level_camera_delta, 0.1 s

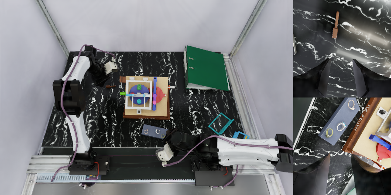R 105 864 293, -56 73 38, -46 -66 59, 40. L -272 867 622, 32 93 18, 37 5 -93, 42. Camera 968, -1 86 51, 100 1 0

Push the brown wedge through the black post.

R500500500500500500499 L491519511498512504501
